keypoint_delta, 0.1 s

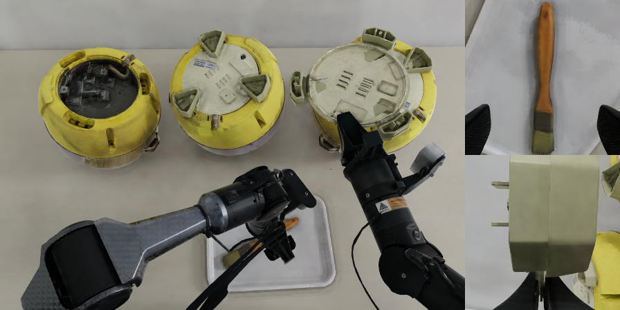R 155 542 314, -26 0 97, 13 99 4, 4. L 34 775 212, 5 100 3, 52 0 -86, 83. Camera 863, -3 90 44, 100 4 0

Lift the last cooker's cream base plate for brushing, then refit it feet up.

R492499512487492494499478500 L480464504520498507510499511
